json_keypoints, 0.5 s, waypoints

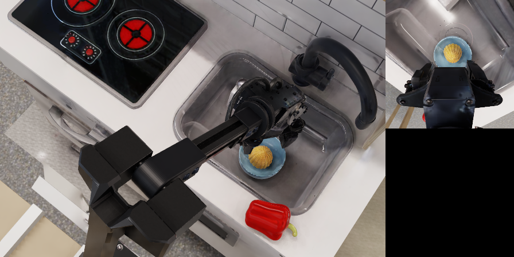R 329 -48 41, -2 1 -100, 75 -66 -2, 51. Camera 70 -106 763, 27 21 -94, 61 -79 0
{"arm": {"points": [330.9, -50.0, 160.8, 302.1, -24.9, 41.6, 355.2, -72.1, 40.0]}}

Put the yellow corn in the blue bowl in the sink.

{"arm": {"points": [330.9, -49.6, 171.1, 303.5, -24.5, 51.3, 358.1, -73.1, 50.9]}}
